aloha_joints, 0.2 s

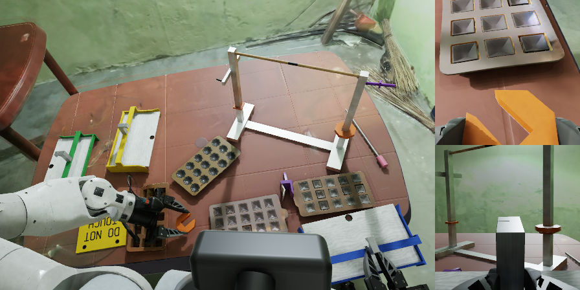R joints -166 -71 100 -121 22 -50 15, 190 -228 128, 96 28 8, 28 -96 -1, 14. L joints -39 -20 90 -104 -48 -26 -35, 270 226 46, 1 -74 -67, -100 -2 0, 54. Camera -4 -11 851, 54 17 -82, 9 -99 -14
[-0.686, -0.350, 1.573, -1.823, -0.837, -0.455, -0.617, 0.66, -2.890, -1.244, 1.749, -2.103, 0.380, -0.867, 0.258, 0.17]

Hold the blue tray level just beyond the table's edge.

[-0.686, -0.350, 1.573, -1.823, -0.837, -0.455, -0.617, 0.16, -2.892, -1.243, 1.747, -2.106, 0.378, -0.867, 0.251, 0.00]
